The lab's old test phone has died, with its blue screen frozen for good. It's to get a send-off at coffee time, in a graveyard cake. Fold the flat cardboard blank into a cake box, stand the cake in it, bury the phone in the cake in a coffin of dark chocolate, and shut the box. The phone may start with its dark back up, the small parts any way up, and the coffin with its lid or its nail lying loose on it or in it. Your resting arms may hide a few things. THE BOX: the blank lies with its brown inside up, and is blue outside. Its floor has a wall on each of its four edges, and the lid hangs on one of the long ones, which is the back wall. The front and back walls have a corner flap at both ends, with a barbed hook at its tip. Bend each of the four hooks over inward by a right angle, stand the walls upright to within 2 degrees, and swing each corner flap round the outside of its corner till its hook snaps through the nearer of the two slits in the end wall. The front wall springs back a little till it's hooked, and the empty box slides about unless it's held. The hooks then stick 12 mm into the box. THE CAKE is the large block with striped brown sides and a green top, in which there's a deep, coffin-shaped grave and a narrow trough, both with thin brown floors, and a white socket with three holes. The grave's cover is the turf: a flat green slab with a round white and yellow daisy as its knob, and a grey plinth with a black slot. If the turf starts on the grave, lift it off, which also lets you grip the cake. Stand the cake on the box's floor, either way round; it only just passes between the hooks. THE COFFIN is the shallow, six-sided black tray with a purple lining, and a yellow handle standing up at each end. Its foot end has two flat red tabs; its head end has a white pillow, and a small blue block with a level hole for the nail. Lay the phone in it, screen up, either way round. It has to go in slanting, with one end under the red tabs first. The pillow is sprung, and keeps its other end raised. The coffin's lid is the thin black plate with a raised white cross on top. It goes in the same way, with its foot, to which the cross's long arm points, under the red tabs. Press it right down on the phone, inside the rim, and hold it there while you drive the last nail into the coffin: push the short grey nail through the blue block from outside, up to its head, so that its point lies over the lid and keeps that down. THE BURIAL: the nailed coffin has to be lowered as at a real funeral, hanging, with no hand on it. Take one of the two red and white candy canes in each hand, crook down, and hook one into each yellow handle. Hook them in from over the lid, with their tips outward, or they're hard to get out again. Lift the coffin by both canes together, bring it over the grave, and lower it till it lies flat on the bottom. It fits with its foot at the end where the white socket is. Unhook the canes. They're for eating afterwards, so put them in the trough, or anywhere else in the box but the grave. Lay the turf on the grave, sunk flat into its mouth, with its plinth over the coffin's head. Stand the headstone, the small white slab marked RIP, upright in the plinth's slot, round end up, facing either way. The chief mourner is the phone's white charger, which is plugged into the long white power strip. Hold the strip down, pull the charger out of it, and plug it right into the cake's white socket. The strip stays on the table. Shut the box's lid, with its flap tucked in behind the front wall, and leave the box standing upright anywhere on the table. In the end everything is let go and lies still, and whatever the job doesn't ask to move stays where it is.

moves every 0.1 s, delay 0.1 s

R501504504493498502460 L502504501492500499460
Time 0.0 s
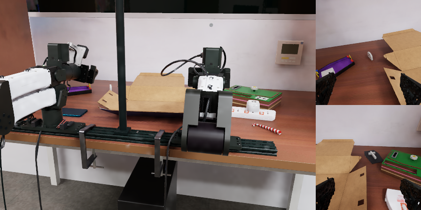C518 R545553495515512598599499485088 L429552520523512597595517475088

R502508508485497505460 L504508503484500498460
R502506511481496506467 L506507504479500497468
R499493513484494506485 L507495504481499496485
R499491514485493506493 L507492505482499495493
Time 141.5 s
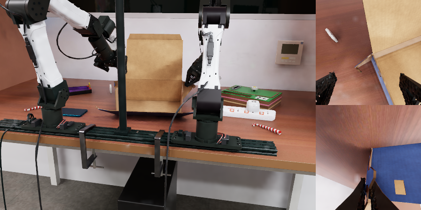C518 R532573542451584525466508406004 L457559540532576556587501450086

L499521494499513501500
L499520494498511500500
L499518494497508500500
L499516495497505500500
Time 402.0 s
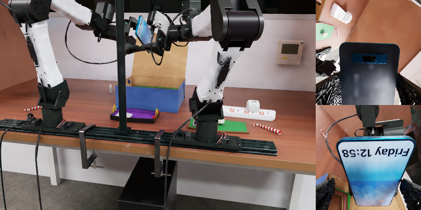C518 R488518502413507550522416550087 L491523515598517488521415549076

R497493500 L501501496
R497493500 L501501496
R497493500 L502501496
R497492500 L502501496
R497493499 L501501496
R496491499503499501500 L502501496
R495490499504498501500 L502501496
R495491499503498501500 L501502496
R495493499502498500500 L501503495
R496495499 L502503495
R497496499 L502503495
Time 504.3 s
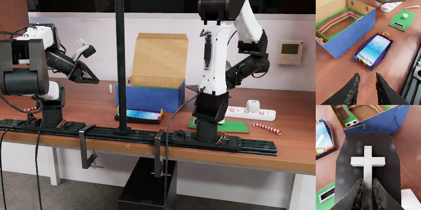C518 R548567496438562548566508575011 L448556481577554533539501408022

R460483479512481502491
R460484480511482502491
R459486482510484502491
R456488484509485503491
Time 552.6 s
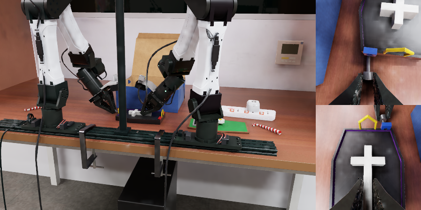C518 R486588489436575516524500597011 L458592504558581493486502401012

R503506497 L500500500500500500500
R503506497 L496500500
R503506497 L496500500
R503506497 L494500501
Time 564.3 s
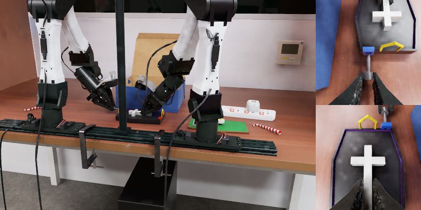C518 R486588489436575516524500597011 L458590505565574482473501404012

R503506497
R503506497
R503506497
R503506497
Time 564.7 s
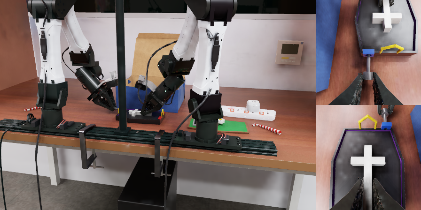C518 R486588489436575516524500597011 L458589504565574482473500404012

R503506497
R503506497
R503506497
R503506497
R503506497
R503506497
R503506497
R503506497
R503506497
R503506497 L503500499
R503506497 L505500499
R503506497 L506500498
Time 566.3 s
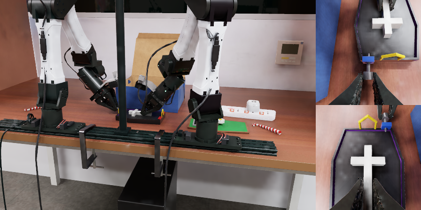C518 R486588489436575516524500597011 L461589504565574482473501404012

R503506497 L506500497
R503506497 L506500497
R503506497 L506500497
R503506497 L504500498
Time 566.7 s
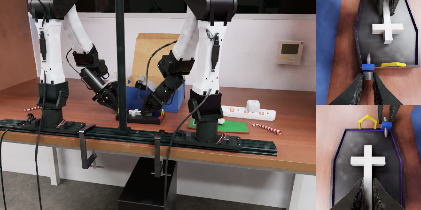C518 R486588489436575516524500597011 L464589503565574483473501404012

R503506497 L502501498
R503506497 L502501498
R503506497 L502500498
R503506497 L502500498
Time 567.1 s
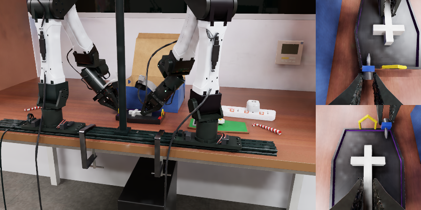C518 R486588489436575516524500597011 L464589503565574483474500403012

R503506497 L502500499
R503506497 L502500498
R503506497 L502500498
R503506497 L502500498
R503506497 L502500498
R503506497 L502500498
R503506497 L502500499
R503506497
R503506497499499498516 L501500499499501499514
R503506496499499498516 L501500499499501499512
R502506497500499498513 L501500500500500500507
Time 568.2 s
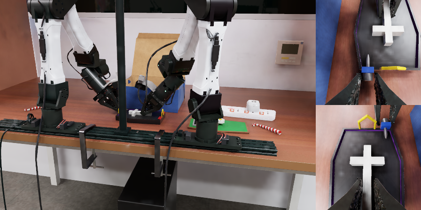C518 R486588490437575517525498597019 L464589503565574482474500404020

R501506493 L499501501
R501506492498498499500 L498502501
R501506492498498499500 L497502502
R501504492498497500500 L495501503
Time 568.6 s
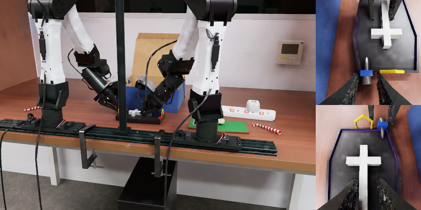C518 R486588490437576518525498597025 L465589502566573482473500404024

R501502493498497500500 L493500503
R501500493499497500500 L491500504
R500499493 L490499505
R500498493 L489499506
R500498493 L488498507
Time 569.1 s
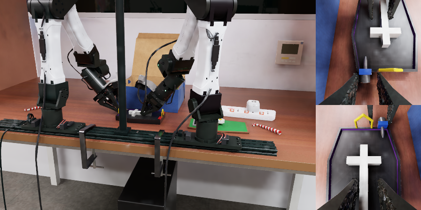C518 R487588490438576518526499597025 L464589502566573481473500404024

R500498494 L490498507
R500498495 L493498508
R500498495 L495498508
R499498495 L496498508
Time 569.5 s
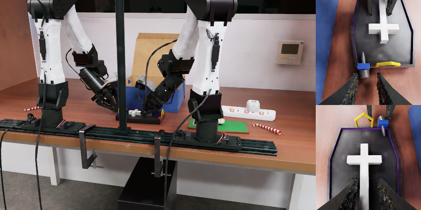C518 R487588490438576517526499597025 L462589502565573481473499404024

R499498494 L497498508
R499498495 L498498507
R499498495 L499498506
R499498495 L499498506
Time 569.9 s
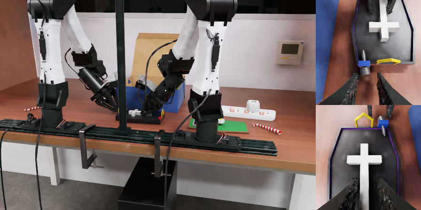C518 R487588490438576517526499597025 L462589502566573481473500404024

R500498495 L499498506
R499498495 L499498506
R499498495 L499498506
R499498496 L499498506
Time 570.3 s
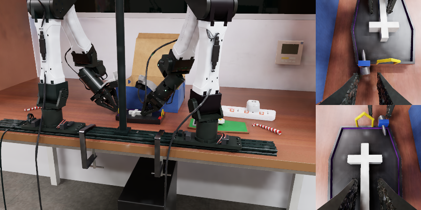C518 R487588490438577517526499597025 L462589502566573481473500404024

R499498496 L499499505
R499498496 L499500503
R499498496 L499500502
R499498496 L499501502
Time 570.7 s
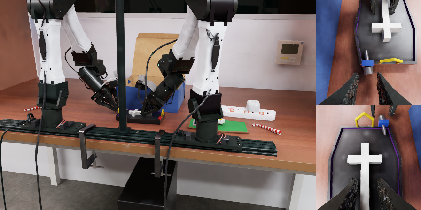C518 R487588489438577517526499597025 L462589503566573482473501404024

R499498496 L499501502
R498498497
R498498497
R499498497
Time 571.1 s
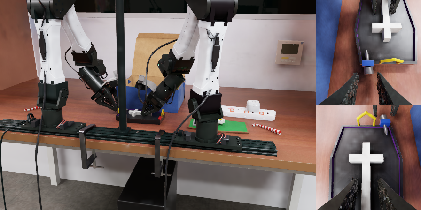C518 R487588489438577517524499597025 L462588503566573482473501404024

R499498498
R498498498
R498498498
R498498498
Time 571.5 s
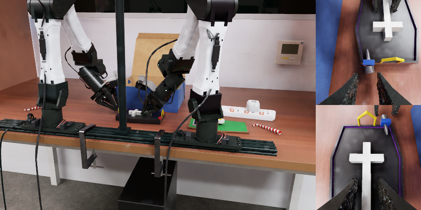C518 R487588489438577517524498597025 L461589504565574483473501404024

R498498498
R498498498
R498498498
R498498498
R499499498
R499499498
R499499498
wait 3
R499499499499500501475 L497501499
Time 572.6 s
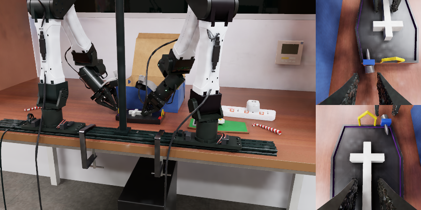C518 R487588489438577517524498597025 L461589504565574483473501404024

R499499499499500501475 L494502499500498500500
R499499501500500500491 L493502499
R499499501500500500491 L495502497
R499499502500500500491 L497502495
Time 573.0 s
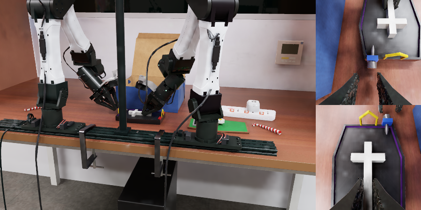C518 R487588488438577516524500597011 L460589505566574485475502403024

R499501502 L498502494
R498503502 L498502494
R499505501 L498502494
R499506501 L498502494
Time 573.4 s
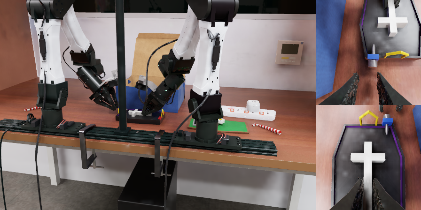C518 R487588488438577516524499597011 L460589505566574485475503403024

R499506501 L499502494
R499506501 L499502494
R499506501 L499502494
R500506501 L499502494
R500506501 L499502494
R499506501 L499502494
R499506501 L499502494
R500506501 L499502494
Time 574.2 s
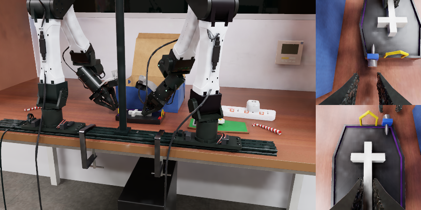C518 R487588488438577516524499597011 L460589505566574485475502403024

R499506501 L499501496
R500506501
R500506501
R499506501
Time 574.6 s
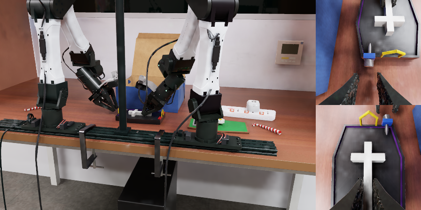C518 R487588488438577516524499597011 L459589504565574484475501403024

R499506501
R500506501 L500499500500499500476
R500506501 L500499500501499500476
R499506501 L501499500501499500494
R499506501 L501499501
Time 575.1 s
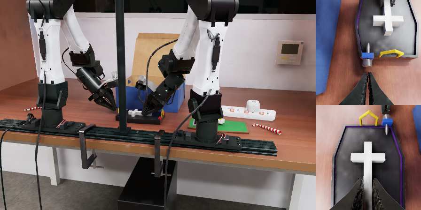C518 R487588488438577516524499597011 L459589503565574484475501403000

R500506501 L501499501
R500506501 L501499502
R500506501 L501499502
R499506501 L501499502
R499506501 L504499501
R500506501 L507499501
R500506501 L507499501
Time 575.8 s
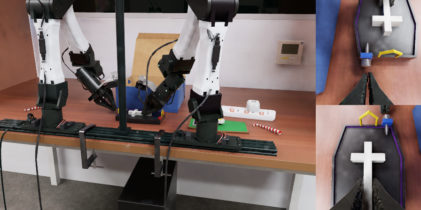C518 R487588488438577516524499597011 L459589503566574484476501403000

R500506501 L509499500
R500506501 L509499499
R500506501 L509499499
R500506501 L506499500
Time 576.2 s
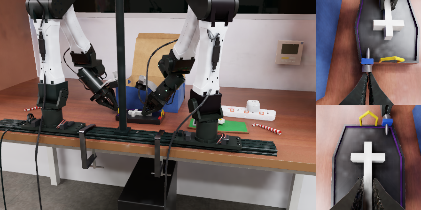C518 R487588488438577516524499597011 L461589503565574485476501403000

R500506501 L505499500
R500506501 L505499500
R500506501 L505498500
R500506501 L505498500
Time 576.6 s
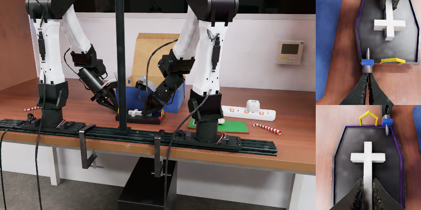C518 R487588488438577516524499597011 L461590503565575485477500403000

R500506501 L505498500
R500506501 L505498500
R500506501 L505498500
R499506501 L505498500
R499506501 L504498500
R500506501 L504497500
